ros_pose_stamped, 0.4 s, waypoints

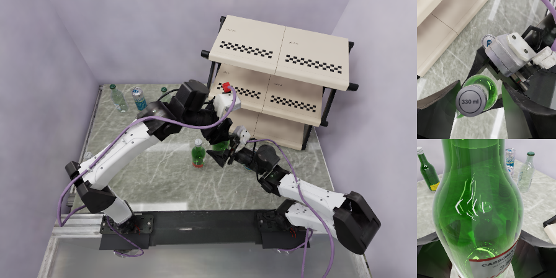R 231 -32 227, 53 84 5, 85 -53 -3, 60. L 222 -58 344, 25 -81 -53, -95 -31 3, 55. Camera -173 13 949, 51 -3 -86, -2 -100 2
right_pose: {position: {x: 0.2312, y: -0.0323, z: 0.2269}, orientation: {x: -0.608, y: -0.323, z: -0.630, w: 0.359}}
right_gripper: {position: 0.0602}
left_pose: {position: {x: 0.2219, y: -0.0581, z: 0.3440}, orientation: {x: 0.712, y: -0.508, z: 0.385, w: 0.294}}
left_gripper: {position: 0.0554}

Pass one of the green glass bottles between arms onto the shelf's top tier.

right_pose: {position: {x: 0.2324, y: -0.0318, z: 0.2635}, orientation: {x: -0.565, y: -0.310, z: -0.671, w: 0.368}}
right_gripper: {position: 0.0200}
left_pose: {position: {x: 0.2200, y: -0.0521, z: 0.3489}, orientation: {x: 0.712, y: -0.508, z: 0.385, w: 0.294}}
left_gripper: {position: 0.0556}
